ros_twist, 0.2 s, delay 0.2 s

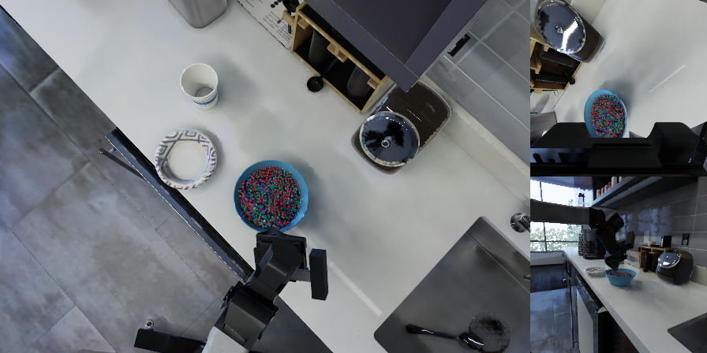R 424 -143 290, 57 -26 -78, -82 -26 -51, 38. Camera 386 -134 1178, 19 4 -98, 19 -98 0

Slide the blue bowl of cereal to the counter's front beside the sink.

twist: {linear: {x: -0.002, y: 0.005, z: 0.002}, angular: {x: -0.01, y: -0.01, z: 0.00}}
gripper: {position: 0.038}
